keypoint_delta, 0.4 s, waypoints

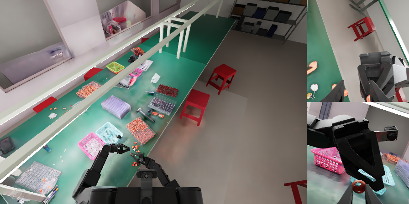R -157 1099 418, -90 -22 37, 43 -32 85, 13. L -185 1090 458, 97 25 4, 23 -79 -56, 27. Camera 1215, 1 75 66, 100 -1 0

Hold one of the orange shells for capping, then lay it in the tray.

R470503444501497501497501494 L530484536465587448467558464
